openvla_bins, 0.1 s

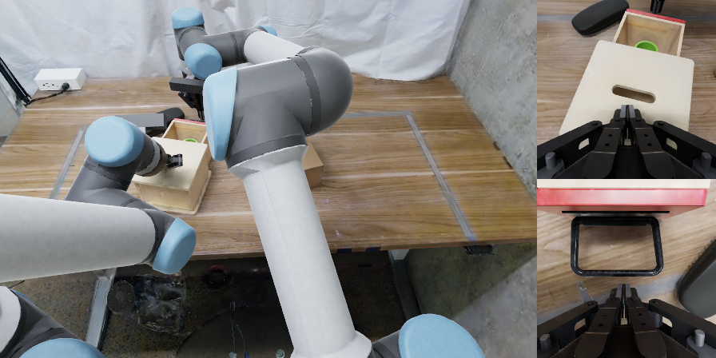R -196 -196 1064, -1 65 76, -98 -15 12, 1. L -247 -31 816, -4 9 99, 100 -5 5, 1. Camera 736, 1 -65 -76

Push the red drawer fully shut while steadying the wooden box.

128 128 128 128 128 128 0 128 128 128 128 128 128 1
